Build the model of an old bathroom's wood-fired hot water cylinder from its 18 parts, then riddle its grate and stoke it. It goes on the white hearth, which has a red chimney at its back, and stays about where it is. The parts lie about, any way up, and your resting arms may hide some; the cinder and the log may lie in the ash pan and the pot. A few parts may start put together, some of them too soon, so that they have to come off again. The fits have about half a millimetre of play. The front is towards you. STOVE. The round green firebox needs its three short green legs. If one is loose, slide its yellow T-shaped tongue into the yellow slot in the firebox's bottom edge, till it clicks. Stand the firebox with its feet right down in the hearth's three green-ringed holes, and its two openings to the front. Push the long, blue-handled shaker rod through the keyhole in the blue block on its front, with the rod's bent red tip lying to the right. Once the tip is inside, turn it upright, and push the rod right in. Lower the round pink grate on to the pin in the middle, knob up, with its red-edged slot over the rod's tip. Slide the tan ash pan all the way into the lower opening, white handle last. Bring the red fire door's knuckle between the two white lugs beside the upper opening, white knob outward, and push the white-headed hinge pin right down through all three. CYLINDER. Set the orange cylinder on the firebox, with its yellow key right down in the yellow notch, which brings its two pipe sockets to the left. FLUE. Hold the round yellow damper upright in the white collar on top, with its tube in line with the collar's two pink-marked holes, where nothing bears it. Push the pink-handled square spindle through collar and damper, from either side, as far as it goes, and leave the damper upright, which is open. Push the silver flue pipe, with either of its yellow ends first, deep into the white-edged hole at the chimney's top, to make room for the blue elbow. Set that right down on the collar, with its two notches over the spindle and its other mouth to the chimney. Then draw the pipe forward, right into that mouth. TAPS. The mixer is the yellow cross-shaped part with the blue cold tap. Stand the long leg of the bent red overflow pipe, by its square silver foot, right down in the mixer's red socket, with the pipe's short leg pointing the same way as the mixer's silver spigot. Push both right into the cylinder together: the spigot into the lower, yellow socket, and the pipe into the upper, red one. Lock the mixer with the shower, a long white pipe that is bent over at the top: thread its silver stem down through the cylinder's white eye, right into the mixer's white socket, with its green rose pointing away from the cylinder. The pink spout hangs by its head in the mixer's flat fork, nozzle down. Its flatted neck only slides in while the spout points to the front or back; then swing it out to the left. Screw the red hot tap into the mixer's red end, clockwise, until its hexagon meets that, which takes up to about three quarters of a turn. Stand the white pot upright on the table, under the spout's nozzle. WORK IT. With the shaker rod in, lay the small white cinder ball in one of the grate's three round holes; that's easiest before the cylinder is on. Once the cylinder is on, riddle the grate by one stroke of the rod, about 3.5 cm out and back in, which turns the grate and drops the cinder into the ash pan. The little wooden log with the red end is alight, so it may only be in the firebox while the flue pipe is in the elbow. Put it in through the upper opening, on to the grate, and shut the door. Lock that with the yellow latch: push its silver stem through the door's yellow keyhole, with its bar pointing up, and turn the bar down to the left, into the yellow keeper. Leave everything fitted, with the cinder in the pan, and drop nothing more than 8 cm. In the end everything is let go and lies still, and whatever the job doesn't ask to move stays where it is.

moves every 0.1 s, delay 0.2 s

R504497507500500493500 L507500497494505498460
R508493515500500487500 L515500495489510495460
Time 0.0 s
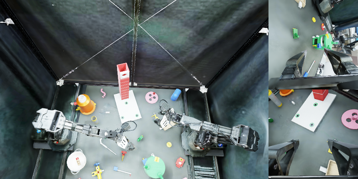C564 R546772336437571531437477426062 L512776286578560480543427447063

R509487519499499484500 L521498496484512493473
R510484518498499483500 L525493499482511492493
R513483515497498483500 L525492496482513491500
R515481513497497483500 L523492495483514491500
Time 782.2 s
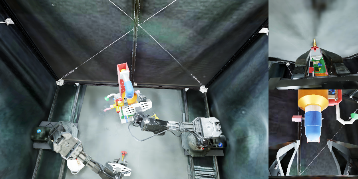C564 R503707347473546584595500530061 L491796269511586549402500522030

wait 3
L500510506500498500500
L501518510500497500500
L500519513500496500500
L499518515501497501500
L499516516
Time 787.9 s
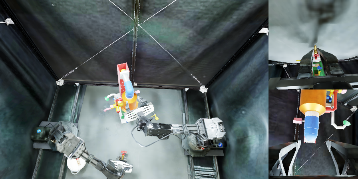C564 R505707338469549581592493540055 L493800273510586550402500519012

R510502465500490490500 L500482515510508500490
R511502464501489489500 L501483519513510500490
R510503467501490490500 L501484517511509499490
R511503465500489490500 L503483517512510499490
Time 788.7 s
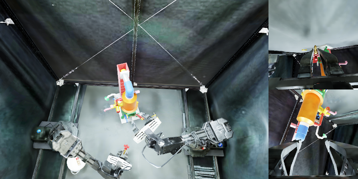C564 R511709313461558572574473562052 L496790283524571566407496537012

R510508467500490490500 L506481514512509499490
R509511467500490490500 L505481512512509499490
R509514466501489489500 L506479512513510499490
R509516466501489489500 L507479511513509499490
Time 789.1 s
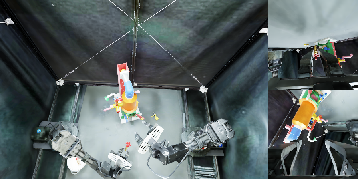C564 R514711301459562567561465571052 L499786287532561573412491546012

R509520465501489489500 L507480510513509500490
R509523464501489489500 L508479510514509500490
R509525466501490488500 L507479509513509500490
R509527467501490489500 L507478507513509499490
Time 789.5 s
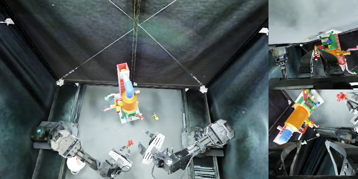C564 R517716290458567561548459578052 L503780290541549577417485553012

R509530468502489489500 L507478506513509499490
R509532467502489489500 L508479506514509500490
R508534469501490490500 L508478504514509500490
R509536470501490490500 L507478503514509499490
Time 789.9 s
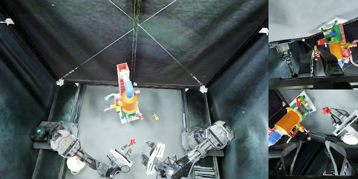C564 R520724278459572556533454583052 L506775291550537579422478559012

R509537472501491490500 L508478502514509499490
R506522482501494494500 L509475499517510499490
R503510492501497497500 L511472498519511499490
R501503499 L510471495520512499490
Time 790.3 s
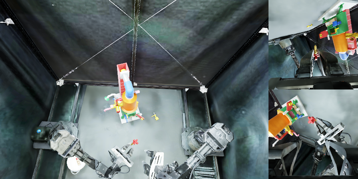C564 R522734268460576552519452586052 L510769291559524578429469563012

R501503500 L510472493521512499490
R501504500 L508472490521512498490
R501504499 L508472487521513498490
R501503500 L507473485520512498490
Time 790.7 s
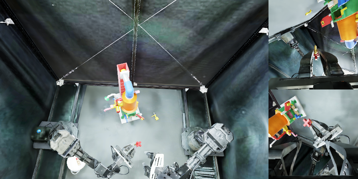C564 R522735267460576551518452586052 L514760289569505572437456564012

R501503500 L504476486518511498490
R501504500 L502480488514508498490
R501504500 L500484490512506499490
R501503500 L500485491511505499490
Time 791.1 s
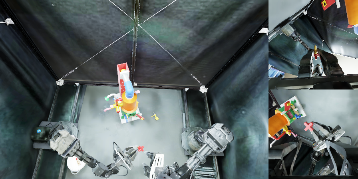C564 R522735267460576551518452586052 L517754284578490562444446562012

R501503501 L499488493509505499490
R501504500 L498488495508504499490
R501503500 L498488495508503499490
R501503500 L497489496508503499490
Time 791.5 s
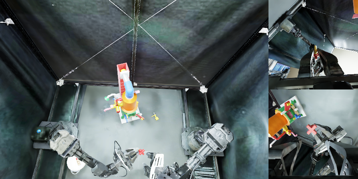C564 R522735267460576551518452586052 L518750280582481554447440560012

R502503500 L497491497506502499490
R501503500 L498494501503501500490
R501503500 L498496503
R501503500 L498497504
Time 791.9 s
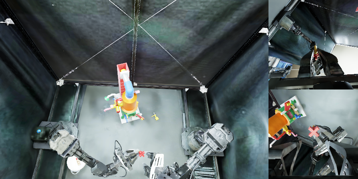C564 R522735267460576551518452586052 L519749278584478550449437558012

R501503500 L498496504
R501503500 L498496503
R501504500 L497495503
R501503500 L498496504
R501504500 L498496504
R501503500 L498496504
R501503500 L497495504
R501503500 L498496504
R501504500 L498496503
R501503500 L498496504
R502503500 L498496503
R501503500 L498496504
R501503499 L498497503
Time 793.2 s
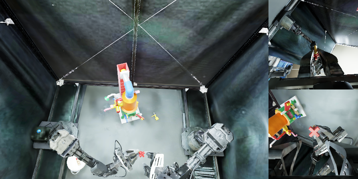C564 R522735267460576551518452586052 L519749277584478549449437558012

R501504500 L499498503
R501504500 L499498503
R501503500 L499498503
R501504500 L499498503
R501504500 L499498502
R501503500 L499497503
R501504500 L499498502
R501504500 L499498503
R501503501 L498498502
R502503500 L499498503
R501503500 L499498502
R501503500 L499498502
R501502500 L499498502
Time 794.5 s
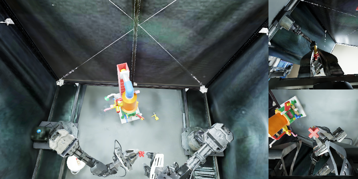C564 R522735267460576551518452586052 L518748278584477549449436558012

L499498502
R500502499
L500499502
R500502500
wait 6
R498507504499501500500
R495513509
R493516510
R492516512499503500500
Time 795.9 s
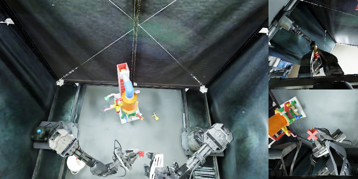C564 R522737267461576551516451586052 L518748278584477549449436558012

R494510509499503500500
R495508509
R495508508
R495508509
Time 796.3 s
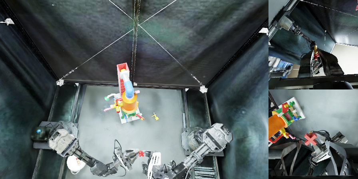C564 R521742269462577551516451586052 L518748278584477549449436557012

R495506509
R495505508
R495506508
R496505506
